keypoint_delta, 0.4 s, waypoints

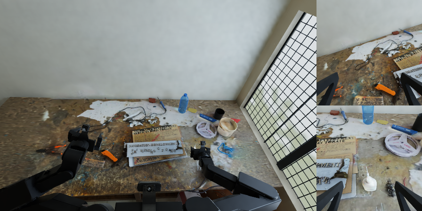R 311 950 528, -5 50 87, 100 0 5, 83. L -319 639 430, -2 35 93, 95 30 -9, 99. Camera 1095, 3 71 70, 100 -4 0

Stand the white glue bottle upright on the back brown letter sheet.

R501561513506506496495506496 L500500500500500500500500500
